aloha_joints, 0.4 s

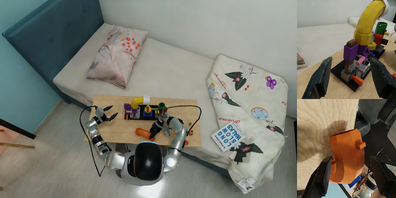R joints -98 -37 126 23 -96 -21 -73, 214 -29 139, -56 53 -64, -76 -3 65, 61. L joints -20 23 38 17 -15 10 -81, 328 221 262, 68 -74 0, -74 -68 0, 60. Camera -105 -14 1226, 48 1 -87, 6 -100 2
[-0.355, 0.396, 0.656, 0.298, -0.270, 0.180, -1.412, 0.76, -1.716, -0.651, 2.194, 0.405, -1.673, -0.365, -1.278, 0.77]

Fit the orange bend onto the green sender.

[-0.355, 0.396, 0.656, 0.298, -0.270, 0.180, -1.412, 0.76, -1.701, -0.644, 2.187, 0.364, -1.643, -0.359, -1.190, 0.78]
